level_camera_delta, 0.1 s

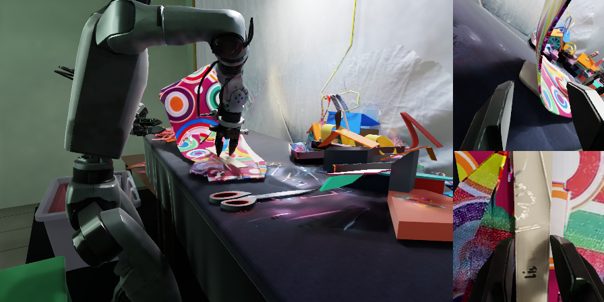R -4 173 793, -14 92 36, 93 0 36, 28. L -237 134 1068, 99 -4 -10, -10 -61 -79, 43. Camera 220, 0 21 98, 100 0 0

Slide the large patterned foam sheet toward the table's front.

R500502499500499500472 L493500501499499500501
